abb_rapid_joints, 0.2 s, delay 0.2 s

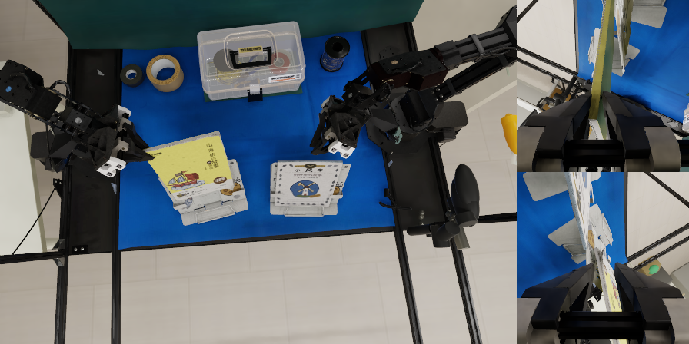R joints 13 -25 28 20 54 -161, -128 -148 271, -39 48 -79, -87 10 49, 19. L joints -29 -41 31 2 61 136, -128 225 314, -28 -56 -78, 91 11 -41, 7. Camera -318 -2 941, 21 -1 -98, -8 -100 0
T_ROB_R: MoveAbsJ [13.0,-25.1,28.4,20.1,53.8,-161.4], vmax, fine, tool0;
T_ROB_R: g_MoveTo 18.8;
T_ROB_L: MoveAbsJ [-29.2,-40.9,30.8,2.0,61.4,136.4], vmax, fine, tool0;
T_ROB_L: g_MoveTo 7.4;

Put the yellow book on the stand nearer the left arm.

T_ROB_R: g_MoveTo 20.2;
T_ROB_L: MoveAbsJ [-18.7,-46.2,39.5,-8.7,55.9,148.6], vmax, fine, tool0;
T_ROB_L: g_MoveTo 0.0;
